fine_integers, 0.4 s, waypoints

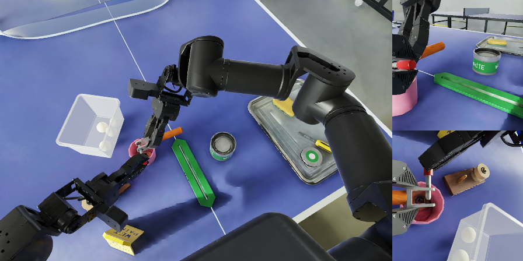R 461 17 97, -19 59 -79, 96 -6 -28, 33. L 404 57 113, 40 -80 -45, -25 38 -89, 15. Camera 145 5 756, 39 -20 -90, -45 -89 0
46146,1652,9732,-19063,-16271,-3263,3286,40412,5722,11295,-6445,24205,-15056,1541

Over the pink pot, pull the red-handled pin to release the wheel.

46132,1620,9682,-19102,-16315,-3220,0,41485,5624,10895,-6323,24154,-14927,0
